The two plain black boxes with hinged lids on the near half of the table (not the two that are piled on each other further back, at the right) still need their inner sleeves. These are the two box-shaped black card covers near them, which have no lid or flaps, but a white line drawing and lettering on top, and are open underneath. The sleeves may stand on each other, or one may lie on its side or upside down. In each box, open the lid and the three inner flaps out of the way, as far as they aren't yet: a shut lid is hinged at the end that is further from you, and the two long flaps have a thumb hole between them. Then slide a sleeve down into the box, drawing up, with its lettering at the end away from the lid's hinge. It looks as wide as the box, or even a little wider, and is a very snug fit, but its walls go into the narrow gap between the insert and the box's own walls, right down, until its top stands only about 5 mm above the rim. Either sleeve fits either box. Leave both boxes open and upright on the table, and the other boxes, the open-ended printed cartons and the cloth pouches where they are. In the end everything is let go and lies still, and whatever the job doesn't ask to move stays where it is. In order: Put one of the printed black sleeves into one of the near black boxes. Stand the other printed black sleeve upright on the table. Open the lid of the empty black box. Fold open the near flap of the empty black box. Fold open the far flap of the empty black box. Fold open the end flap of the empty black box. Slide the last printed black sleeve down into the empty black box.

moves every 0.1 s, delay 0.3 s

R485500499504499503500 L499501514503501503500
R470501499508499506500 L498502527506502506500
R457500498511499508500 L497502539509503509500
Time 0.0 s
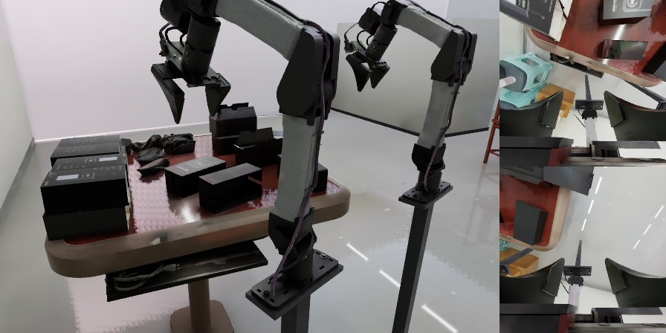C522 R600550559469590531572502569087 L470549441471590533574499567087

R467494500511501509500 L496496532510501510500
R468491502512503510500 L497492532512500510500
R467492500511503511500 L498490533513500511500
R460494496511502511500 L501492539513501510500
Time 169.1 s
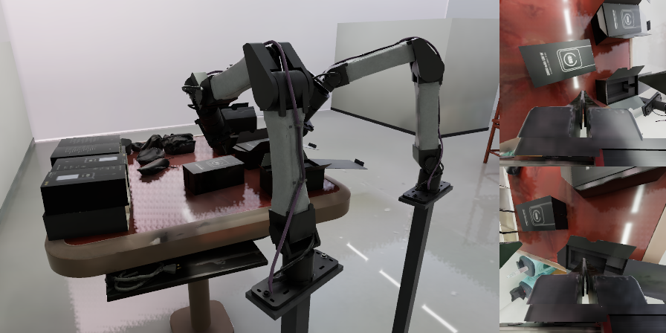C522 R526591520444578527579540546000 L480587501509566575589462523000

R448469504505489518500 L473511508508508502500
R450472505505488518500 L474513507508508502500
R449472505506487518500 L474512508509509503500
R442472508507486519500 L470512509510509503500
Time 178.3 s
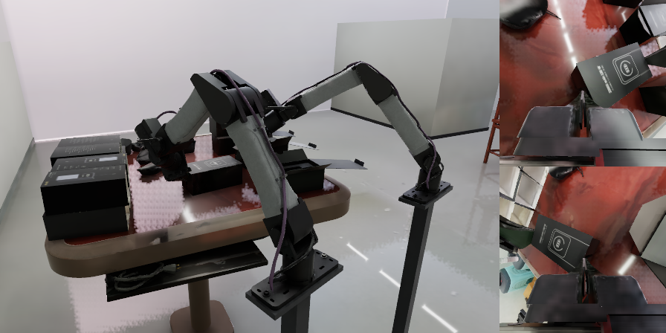C522 R487604525422561515550544575000 L452608504512552585595469506000

R500504496 L507486504503503500500
R499502495 L507491503502503499500
R499501495 L506496503501502498500
R498500494 L506499502501502498500
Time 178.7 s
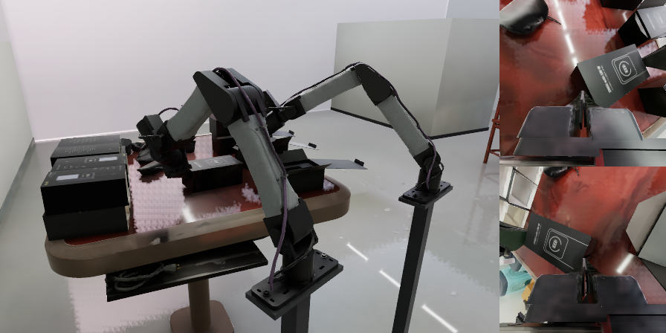C522 R487606527424563518552542574000 L452605505511551585596471505000

R498500494 L506499502501502498500
R498500495 L506499502
R498500495 L505499502
R499500495 L505499502
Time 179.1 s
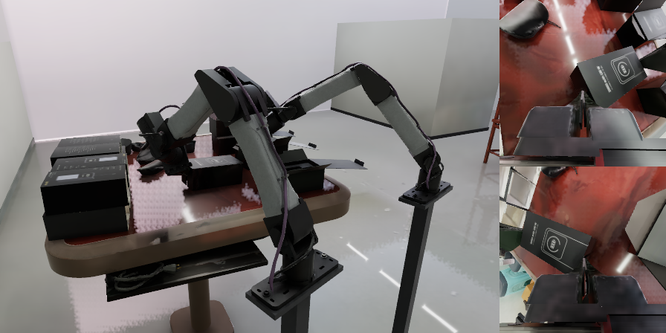C522 R487606527425563518553542574000 L452604505511551586596471505000

R499500495 L505499502
R499500496 L505499502
R499500496 L505499502
R499500496 L505499502
R499500496 L505499502
R499500496 L505499502
R499500496 L505499502
R499500496 L505499502
R499500496 L505506501
R499500496 L505512500500502497500
R499500496 L505515500500502497500
R499500496 L505519500499502497500
R499500496 L505521499499502497500
R499500496 L506524499498502496500
R499500496 L502522497498501495500
R498499496 L499520496498501495500
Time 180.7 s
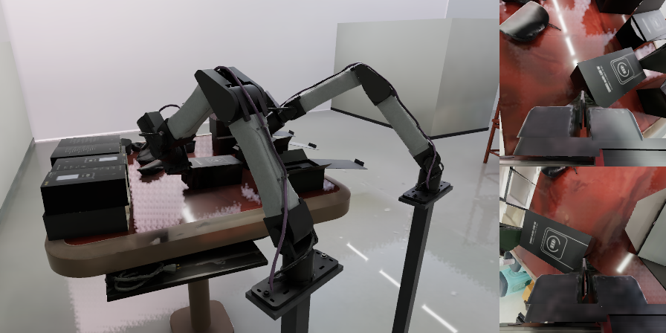C522 R487607527425563518553542574000 L452603506511549586596472504000

R498499496 L497520495498501495500
R498499496 L495519494497501495500
R498499496 L494514494497501496500
R498499496 L494508495497500497500
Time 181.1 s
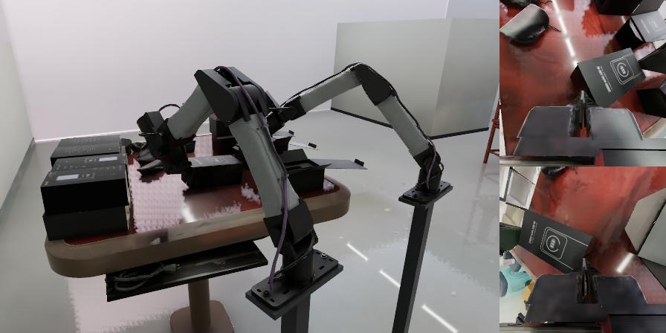C522 R487607527425563518553542574000 L452603506511548587596472503000

R498499496 L495509494496500497500
R498498497 L496511493496499497500
R499498497 L497513493495499497500
R499498498 L497515492495499497500
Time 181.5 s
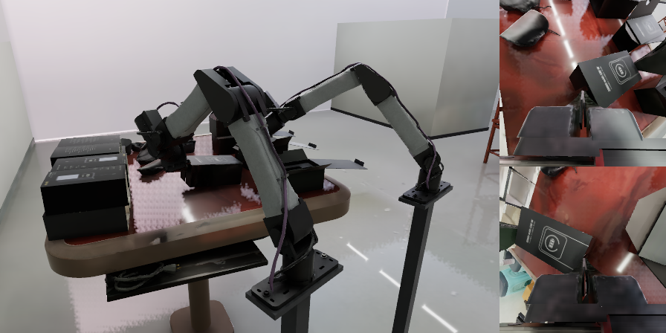C522 R487607526425564518553542574000 L452601506513547587596472501000

R499498498 L497514492495499497500
R498497498 L497515493495499498500
R498497499 L497514493495499498500
R498497500 L497514494496499498500
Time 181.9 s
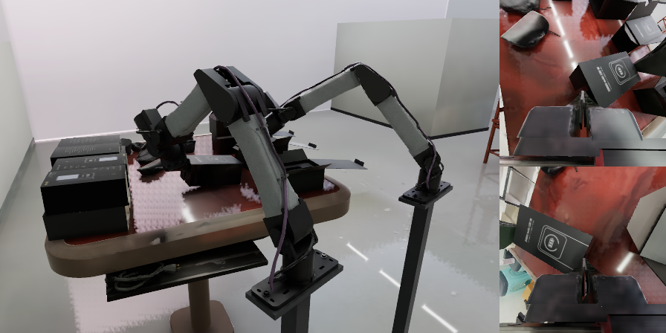C522 R488607526425564517553542574000 L452600506513547587596471501000

R498497501 L497513495497499498500
R498497503 L497512496497499499500
R499497504 L498511498
R499497505 L498508499
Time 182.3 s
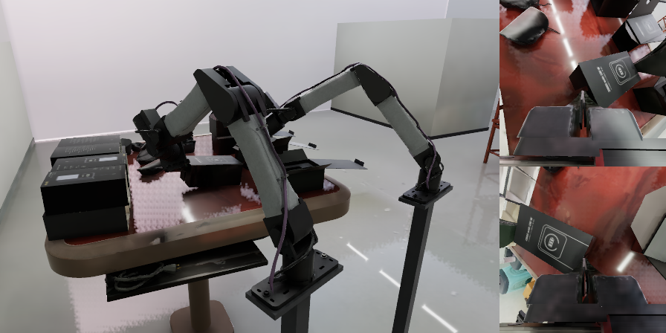C522 R487608525425564515552543574000 L452601505513548587595470502000

R499497505 L498504500
R499497505 L498501500
R499497505 L498499500
R499497505 L498499500
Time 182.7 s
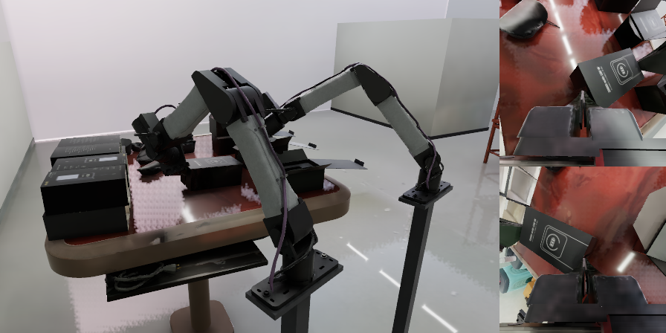C522 R487607524424564515551543574000 L452604505514550586595469502000

R499497504 L498499500
R500497504 L498499500
R500498504 L498499500
R500498504
R500498504
R500498503
R501499503
R500499503
R500499503
R501499503
R501499503
R501499503
R501499502
R501499502
R501499502
R501499502
R501500502
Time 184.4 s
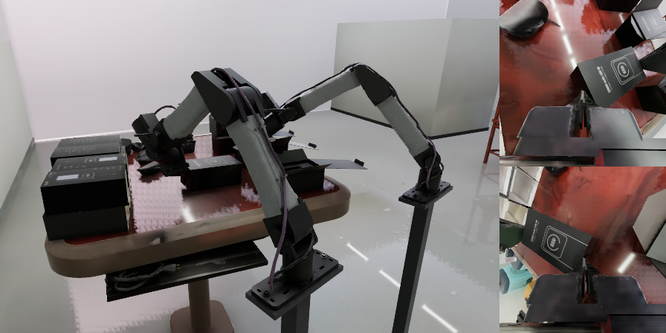C522 R487607525424563516551543574000 L451604504514550585595469503000

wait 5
R501498502 L500507500
R501497502 L501515499500500499500
R501497502 L501517499
R501497502 L501521499
R501498502 L501521498
R501497502 L501521498
R503494504500500501500 L498515497
R505491506500500502500 L495510496
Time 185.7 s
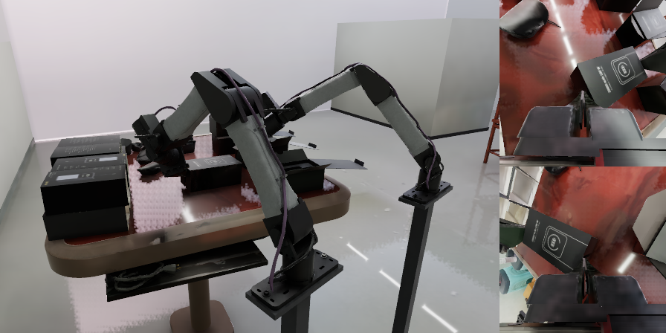C522 R487607525424563516551544574000 L451605505514550586595470503000

R506492506 L492508495
R509493504 L489508493
R508496499500500500500 L488505493
R507498495500501499500 L487503492
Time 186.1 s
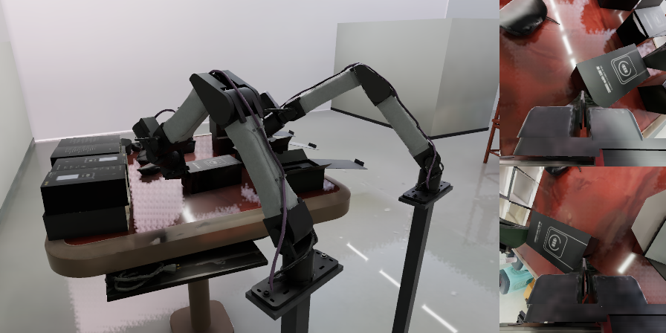C522 R486606526423562516551544574000 L452606505515549586595469502000

R506498495 L487501493499499500500
R507499497500503498500 L487499494498500501500
R507500496500502498500 L488501494
R507499496 L488501493
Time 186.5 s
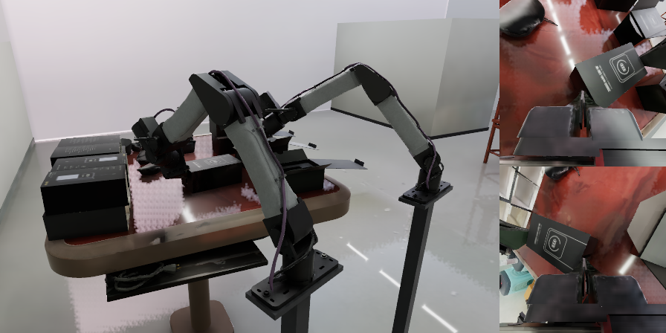C522 R486606526423561516551545573000 L452605505517548586595467500000

R507500497 L489503492498499501500
R507500497 L489503493
R507499497 L489503493
R507500496 L489504493
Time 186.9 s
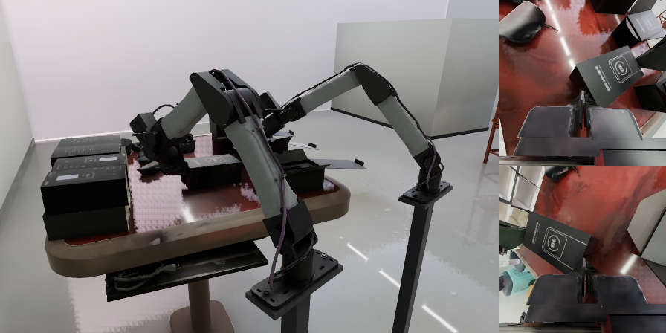C522 R486606526423561517552546572000 L451603506518548586595468499000

R507500497 L489504493
R507500497 L489504493
R505499498 L488504493
R504500500 L490505494
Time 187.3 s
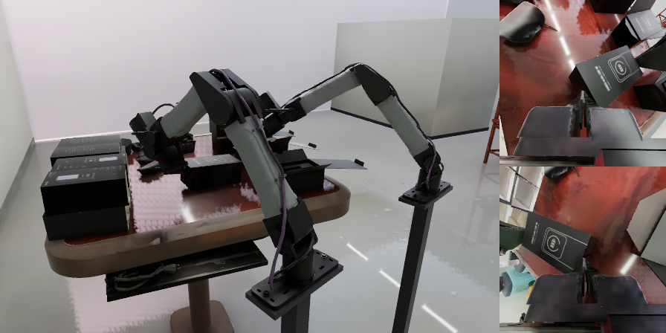C522 R487607526423562517552545572000 L452603506518548586595468498000

R504503501 L492506495
R504505502 L493506496
R504506503 L494505497
R504506503 L496502499
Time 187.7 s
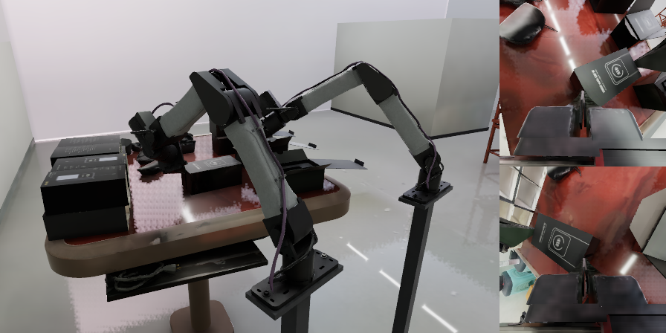C522 R487605525422561517551545573000 L451603505518549585595469498000

R503505503 L497500500
R502504503 L498499500
R501502502 L498499500
R500502501 L498500500
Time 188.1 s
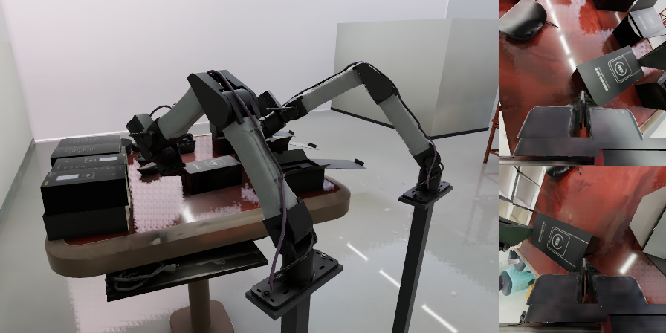C522 R488606524423562517552545573000 L450604504518549585595468498000

L498500500
hold
hold
hold
hold
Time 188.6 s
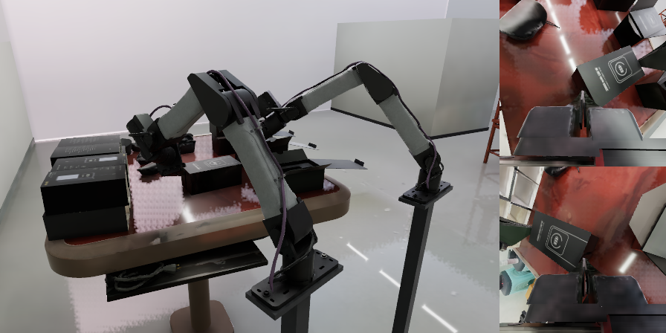C522 R488606524424562517553544573000 L450604504518549585595468499000

R497501502 L501499503500501501500
R495501503500501501500 L502499505
R495502503 L503500506
R495502504500502500500 L504502506
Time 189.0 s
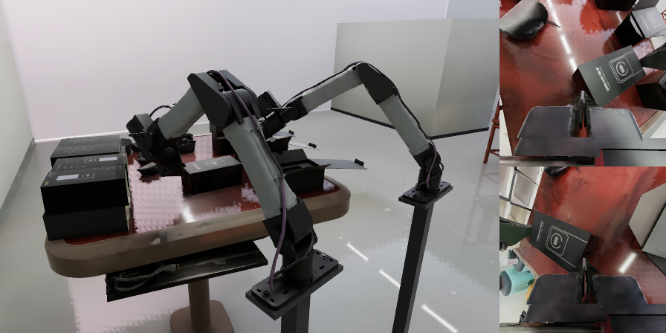C522 R488606525424562517553544573000 L450604504517550585595469499000

R495502503 L503503504
R495502503 L503503504
R493502501 L505503504
R492503499500500499500 L507503504
